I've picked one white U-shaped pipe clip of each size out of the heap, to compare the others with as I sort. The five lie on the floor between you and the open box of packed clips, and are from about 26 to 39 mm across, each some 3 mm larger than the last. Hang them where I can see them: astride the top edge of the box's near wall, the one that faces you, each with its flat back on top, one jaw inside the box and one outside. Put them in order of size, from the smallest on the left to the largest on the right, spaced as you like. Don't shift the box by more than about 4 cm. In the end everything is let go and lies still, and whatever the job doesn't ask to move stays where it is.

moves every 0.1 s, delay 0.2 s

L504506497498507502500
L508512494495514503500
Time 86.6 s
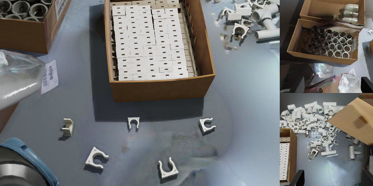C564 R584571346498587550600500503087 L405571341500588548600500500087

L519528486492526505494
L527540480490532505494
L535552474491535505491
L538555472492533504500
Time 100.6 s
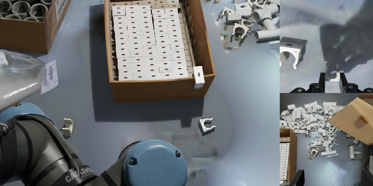C564 R584571346498587550600500503087 L493675290487597523412500452025

L500500499500500500520
L500500500500500500515
hold
hold
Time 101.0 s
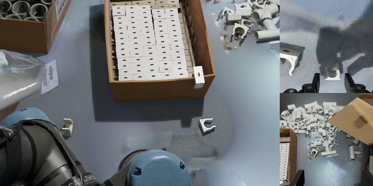C564 R584571346498587550600500503087 L493676287486597522415500447043

hold
L501498500496500497500
L501496500492500495500
L500492499483500490500
L500491499477500486500
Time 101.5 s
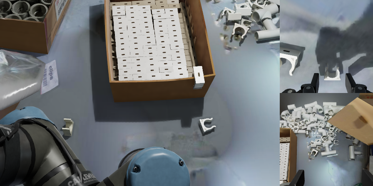C564 R584571346498587550600500503087 L493676287488597519415500447045

L501490499471500482500
L501492499469500481500
L501495500468500480500
L501498500468499480500
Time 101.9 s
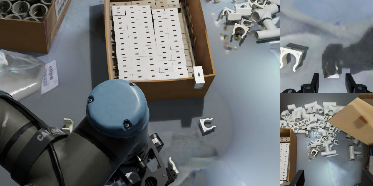C564 R584571346498587550600500503087 L493673287506599489415500448045

L501503500470499482500
L501505500472500483500
L500506500480500488500
L500505500486500491500
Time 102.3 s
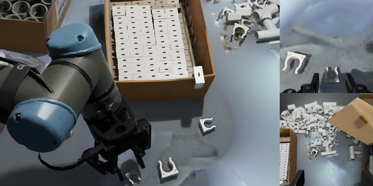C564 R584571346498587550600500503087 L493673286529583452415500447045

L500502500494500496500
L500501501498500498500
hold
hold
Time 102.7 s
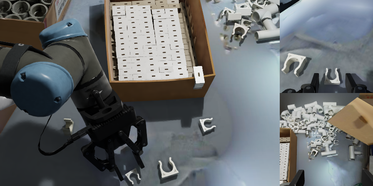C564 R584571346498587550600500503087 L493674286537570440415500447045

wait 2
L501502498
L501504497
L501505497
L501504498
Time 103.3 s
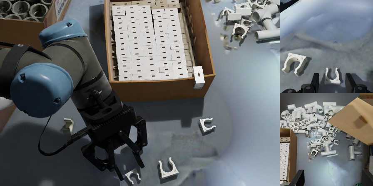C564 R584571346498587550600500503087 L493675286537571440415500447045

L501502499
hold
L501500499499500500460
L501500499499499500460
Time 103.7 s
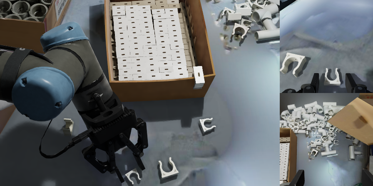C564 R584571346498587550600500503087 L494676286537571440415500447045

L500499500500499500460
L500498501500500500469
L500498501500500500475
L500499500500500500475
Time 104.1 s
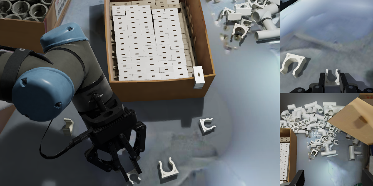C564 R584571346498587550600500503087 L494676285538571440415500447025

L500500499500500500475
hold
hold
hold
